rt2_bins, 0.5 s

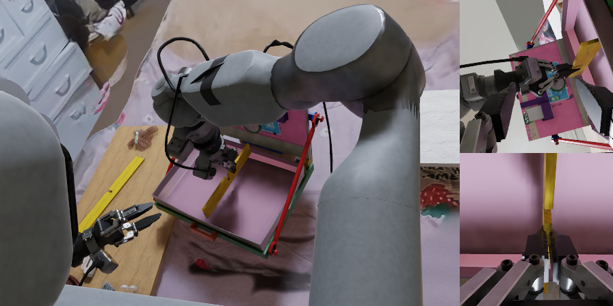R 516 54 176, 24 -8 -97, 34 94 0, 6. L 342 183 255, 59 -81 -3, 16 15 -98, 57. Camera 1 -193 860, 61 29 -74, 19 -96 -22

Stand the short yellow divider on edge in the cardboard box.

0 128 129 114 128 128 128 255 128 128 128 128 128 128 111
